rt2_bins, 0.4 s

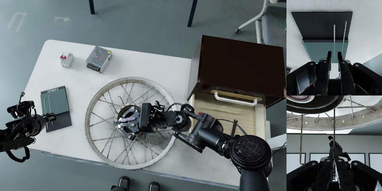R 325 131 168, -6 86 -50, -100 -7 0, 3. L 320 468 76, 46 23 -86, -45 89 -1, 16. Camera 155 -5 950, 36 7 -93, 18 -98 0

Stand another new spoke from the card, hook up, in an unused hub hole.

0 128 128 123 128 128 128 255 128 128 128 128 128 128 209
